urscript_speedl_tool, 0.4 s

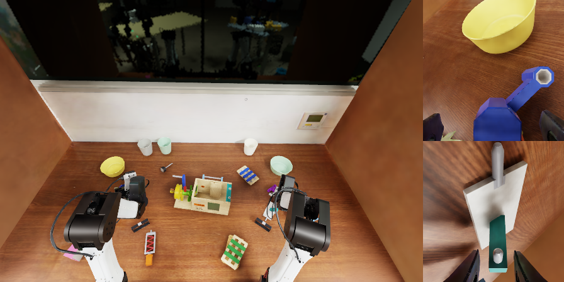R 439 850 411, 70 68 22, 38 -62 69, 24. L -397 824 465, -68 42 60, 73 38 57, 71. Camera 886, 2 73 69, 100 -3 0

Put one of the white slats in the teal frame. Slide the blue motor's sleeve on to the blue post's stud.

speedl(in_tool([-0.001, -0.003, 0.020, 0.00, 0.00, 0.00]), a=5) # right
rq_move(190) # right
speedl(in_tool([-0.003, 0.000, 0.013, 0.01, -0.01, 0.01]), a=5) # left
rq_move(61) # left
